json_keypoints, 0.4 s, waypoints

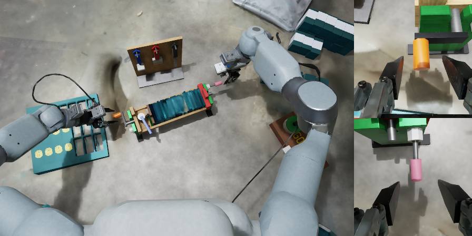R 573 -228 169, -6 20 -98, 95 32 1, 50. L 422 256 136, 20 -62 -76, -95 -32 0, 49. Camera 126 -12 1329, 23 -1 -97, -3 -100 0
{"right": {"points": [579.6, -251.7, 286.6, 539.7, -239.2, 168.9, 605.6, -216.7, 169.5]}, "left": {"points": [397.5, 329.5, 227.6, 389.5, 244.7, 136.4, 454.4, 266.6, 136.2]}}

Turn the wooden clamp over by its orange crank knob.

{"right": {"points": [579.7, -251.9, 286.4, 539.4, -239.6, 168.7, 606.1, -217.0, 169.3]}, "left": {"points": [400.8, 322.1, 217.1, 392.8, 237.1, 125.9, 458.6, 259.5, 125.7]}}
